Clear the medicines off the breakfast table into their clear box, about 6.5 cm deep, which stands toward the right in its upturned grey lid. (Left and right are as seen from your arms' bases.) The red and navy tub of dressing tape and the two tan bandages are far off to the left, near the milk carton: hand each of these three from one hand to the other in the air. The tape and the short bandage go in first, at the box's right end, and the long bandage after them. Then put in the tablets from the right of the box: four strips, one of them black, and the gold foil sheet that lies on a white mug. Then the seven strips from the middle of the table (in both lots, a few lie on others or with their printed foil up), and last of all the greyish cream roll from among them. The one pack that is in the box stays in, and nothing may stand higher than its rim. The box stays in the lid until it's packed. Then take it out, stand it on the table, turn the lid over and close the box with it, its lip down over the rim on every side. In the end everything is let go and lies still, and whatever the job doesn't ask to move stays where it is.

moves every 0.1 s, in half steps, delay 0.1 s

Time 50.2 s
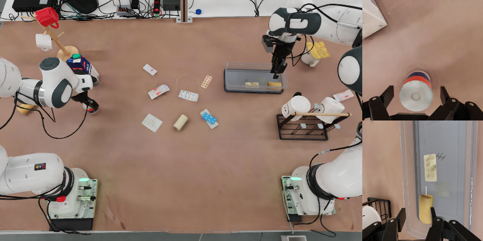C569 R610733400498590457503543590048e622607328 L378747362500600500588499453085e371588295

R500498490 L500494498
R500502490 L500494498
R498504492 L500494498
R498504498 L499494496
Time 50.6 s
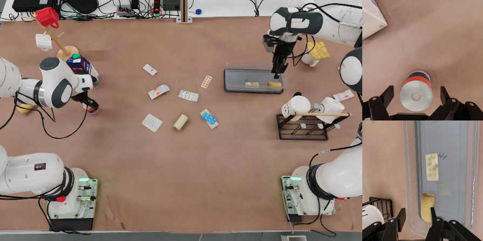C569 R611732399498590457504543590048e622606327 L378747363500600500588500453085e371588294

R496504503 L499496496
R497502505 L501498494
R497502507 L500500492
R499502504 L500500492
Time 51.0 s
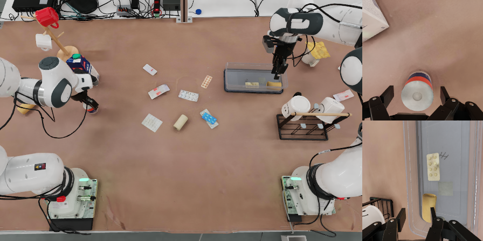C569 R611732398498590457504543590048e622606327 L378746363500600500588500453085e371588294

L501500494
hold
hold
hold
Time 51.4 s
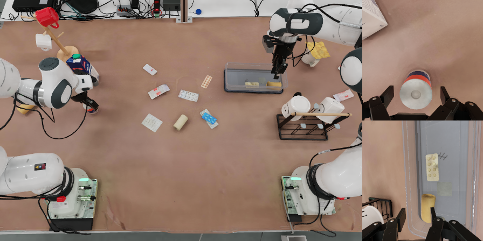C569 R611733398498590457504543590048e622606327 L378746362500600500588500453085e371588293

hold
L500500500500500500460
L500500500500500500460
L500500500500500500460
L500500500500500500460
